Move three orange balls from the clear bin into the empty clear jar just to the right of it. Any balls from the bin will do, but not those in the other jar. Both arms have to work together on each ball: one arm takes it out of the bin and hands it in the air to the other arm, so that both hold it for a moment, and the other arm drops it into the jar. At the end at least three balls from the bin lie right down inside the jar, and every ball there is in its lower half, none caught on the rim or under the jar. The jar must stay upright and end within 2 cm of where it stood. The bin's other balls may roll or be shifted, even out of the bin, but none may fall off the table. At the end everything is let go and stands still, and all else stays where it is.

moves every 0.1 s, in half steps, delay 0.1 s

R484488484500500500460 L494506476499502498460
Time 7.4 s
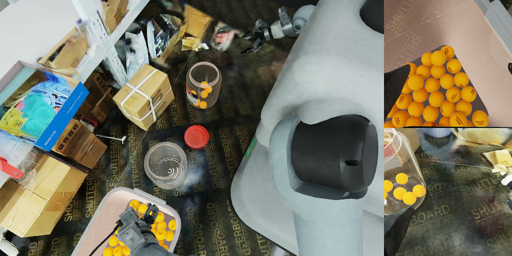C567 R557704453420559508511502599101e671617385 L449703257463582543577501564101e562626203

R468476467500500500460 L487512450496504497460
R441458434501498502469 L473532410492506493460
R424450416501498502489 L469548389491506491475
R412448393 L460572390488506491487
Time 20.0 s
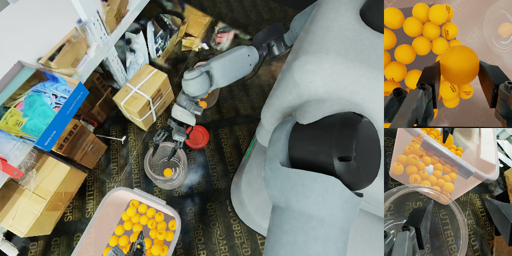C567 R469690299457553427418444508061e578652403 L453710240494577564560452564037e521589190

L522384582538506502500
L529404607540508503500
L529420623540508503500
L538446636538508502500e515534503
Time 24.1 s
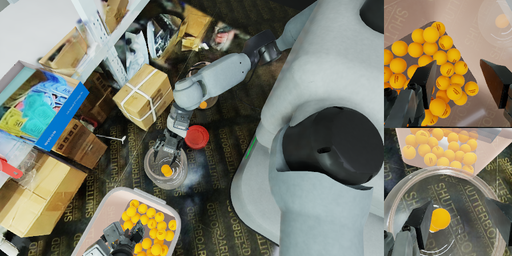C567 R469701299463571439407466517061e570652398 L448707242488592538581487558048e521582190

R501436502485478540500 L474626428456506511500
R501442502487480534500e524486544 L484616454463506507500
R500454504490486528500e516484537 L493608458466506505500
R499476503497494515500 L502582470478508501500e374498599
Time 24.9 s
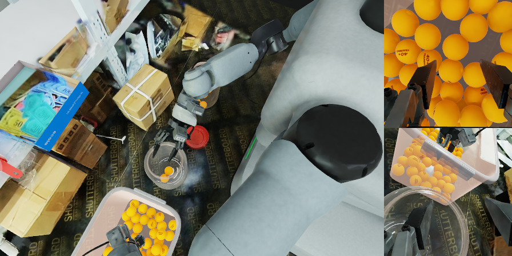C567 R470689299456553428418444508061e576650406 L441737231481598510583510555048e482577213

hold
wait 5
L496528502
L491556505
L487570505
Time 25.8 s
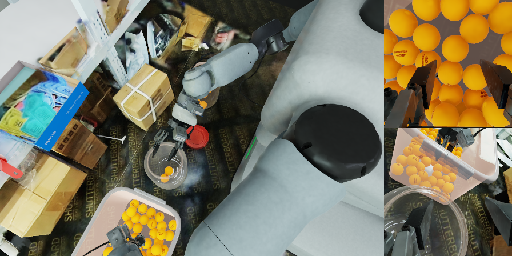C567 R470689299456554428418444509061e576650406 L441742232482598511583509555048e479581217

L486568499
L487554498e466548562
L490540499e470536557
L494522494498502501483
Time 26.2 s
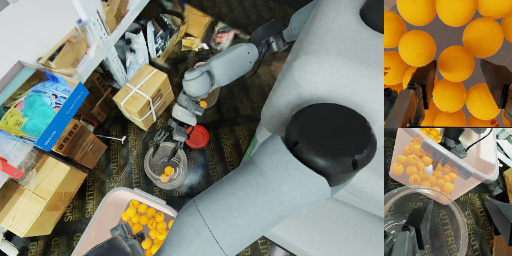C567 R470689299456554428418444509061e576650406 L438753234481598511583510555048e472589227

L500510491497500499483
L500502496497500499488
L500502500500502500495e492500514
L500502500500502500495e493502513
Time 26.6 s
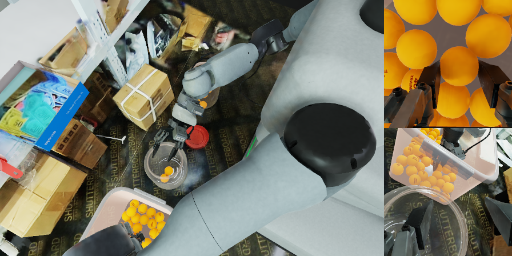C567 R470689299456554428418444509061e576650406 L438754233481598510583510555037e470591230

L500502500500500500495
L500502500500500500505
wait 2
L504478498502500499500
L510454497505500497500
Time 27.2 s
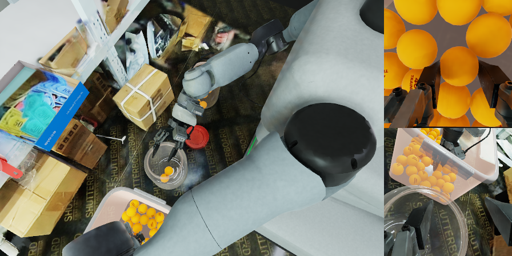C567 R470689299456554428418444509061e576650406 L439753233482598511583510555037e472588228

L516418500521496493500
L523394508535494490500
L522372515544492489500
L523362530550492487500
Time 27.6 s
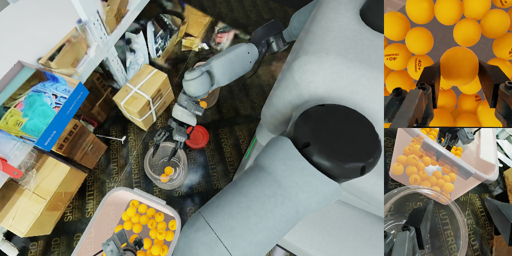C567 R470689299456554428418444509061e576650406 L444733233489594531582491557037e481577215

L516376537543492490500
L504416537529492495500
L515402560538494491500
L528386576548494487500
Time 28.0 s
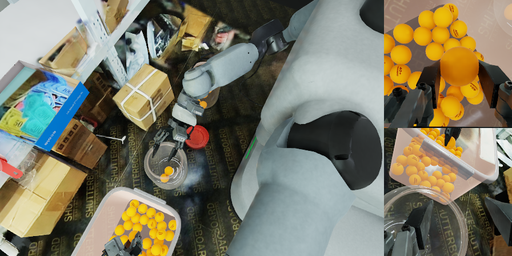C567 R470689299456554428418444509061e576650406 L448711242493582557577468556037e494569203

L535388577545496487500
L546408596546494484500
L543416611549494485500e519506485
L544434626547494486500e532534471
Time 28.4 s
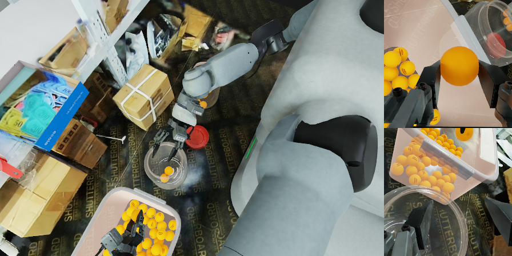C567 R470689299456554428418444509061e576650406 L455690261497559581570444544037e493564204

L543450634545494487500
L544470642527498492500
L545488644511500499500
L541496630
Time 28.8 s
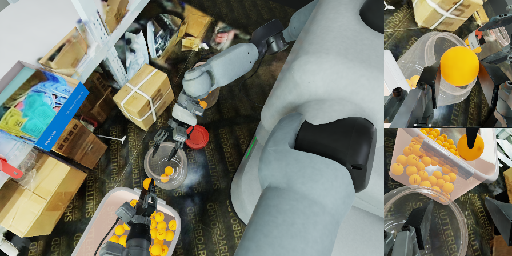C567 R470689299456554428418444509061e576650406 L464686287498544590565433535037e500573198

L542508607
L527512570
L514506547
L503502521
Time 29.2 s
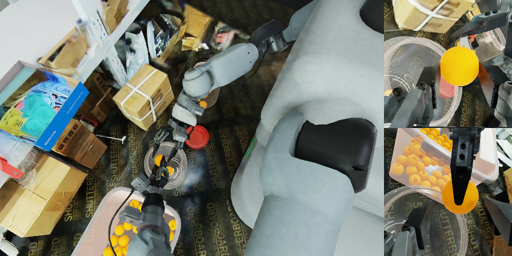C567 R470689299456554428418444509061e576650406 L471688303498543590565432533037e505581195

L499498510
L496498502
hold
hold
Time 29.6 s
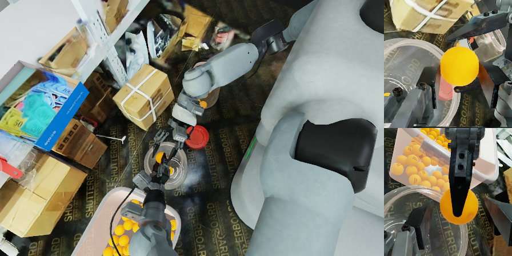C567 R470689299456554428418444509061e576650406 L471688304498542591565432533037e506584195

R501502497500498500470
R501502497500498500470
R501504497500500500478
R501504497500500500494
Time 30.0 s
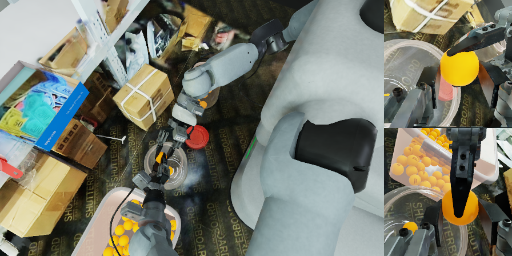C567 R470689299456553428418444508037e576650406 L470688304498542591565432533037e506584195

R501502497499500498495
R502502499499500498495
R500502500500500500505
hold
L499500498500500500525
L499500498500500500525
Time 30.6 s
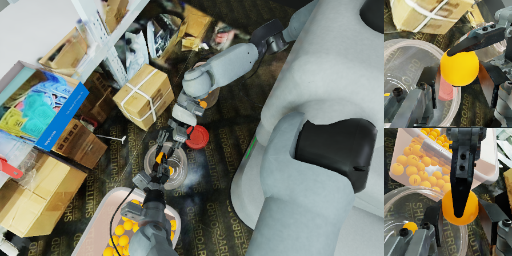C567 R470689299456553428418444508037e576650406 L470688304498542591565432533042e505582195

L500490479500500500519
L501482461500500500505
R499520503504508486500 L505482443
R498542505508516473500 L509482433
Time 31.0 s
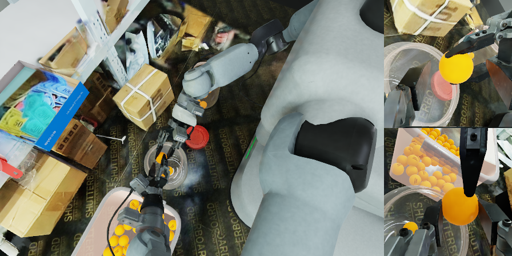C567 R470691299456556429416446509037e575650405 L470684298498541591566432532061e500573198

R497556504512520464500 L506482428
R497564504515522460500e457500471 L505480426
R498552501511518466500 L505484434
R499544503510514472500 L503486443
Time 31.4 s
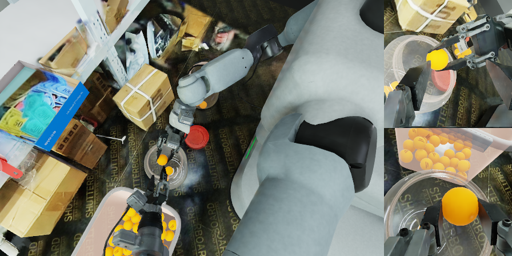C567 R469702299463572441407468518037e570651400 L471679285498541591566432532061e493561205

R500526504506508485525 L500488459
R498508501503502496525 L499492469
R502468499500502500519 L498496483
R503432496500502500505 L498500492
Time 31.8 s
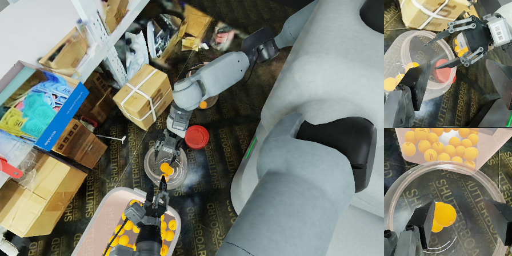C567 R470705300467576444406475522061e566650398 L471676279498542591565432533061e491557207

R502410492 L498500496
R501414493 L498500496
R500450496 L498500496
R499480498
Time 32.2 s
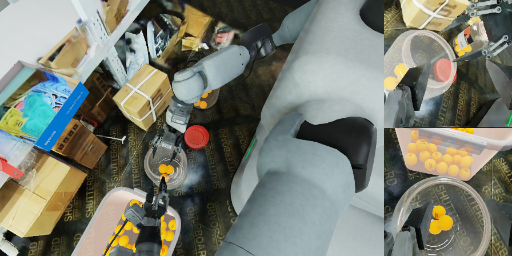C567 R470690299466575444406474522061e563649400 L471676279498542591565432533061e491557207

hold
hold
hold
hold
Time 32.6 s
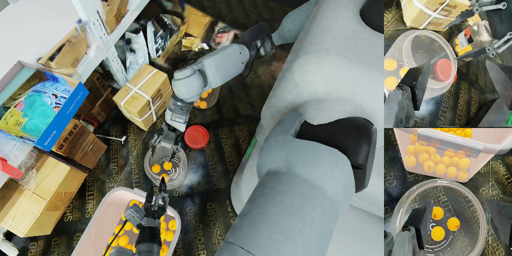C567 R470690299466575444406473522061e563648400 L471676279498542591565432533061e491557207

hold
hold
hold
hold
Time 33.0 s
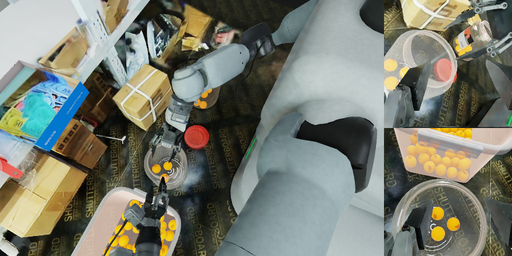C567 R470690299466575444406474522061e563648400 L471676279498542591565432533061e491557207

hold
hold
hold
hold
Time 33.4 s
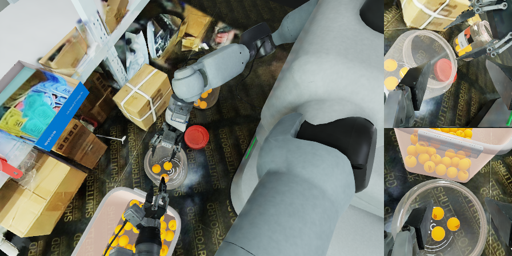C567 R470690299466575444406474522061e563648400 L471676279498542591565432533061e491557207

done
